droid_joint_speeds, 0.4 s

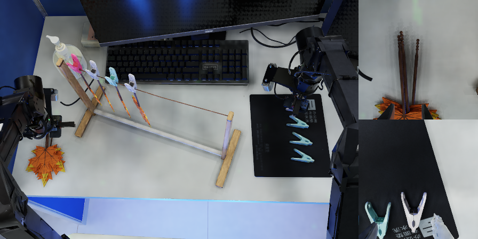R joints 5 129 114 -72 -3 -67, 450 -255 67, 0 5 -100, 95 -31 -2, 49. L joints 15 101 69 -44 -11 12, 342 426 55, 12 23 -97, 10 -97 -22, 24. Camera 7 -19 987, 38 8 -92, 5 -100 -6

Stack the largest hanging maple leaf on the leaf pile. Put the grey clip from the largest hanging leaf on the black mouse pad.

[0.07, -0.14, 0.18, -0.16, -0.30, 0.09, 0.43, 0.05, -0.58, -0.45, 0.25, 0.37, 0.18, 0.72]
